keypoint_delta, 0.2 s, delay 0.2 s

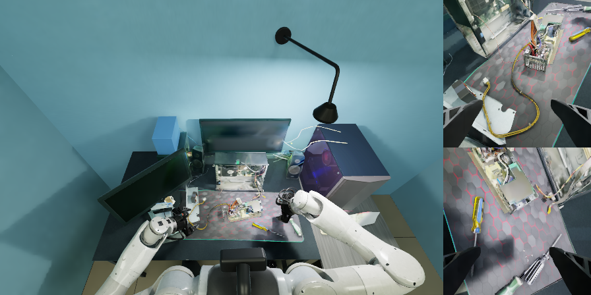R 302 1003 420, -23 93 27, 35 -18 92, 82. L -157 1010 385, 53 70 48, 58 12 -81, 82. Camera 1165, -1 76 65, 100 1 0

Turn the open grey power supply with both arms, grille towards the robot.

R480510516519504486501506492 L521507517494509481505511489
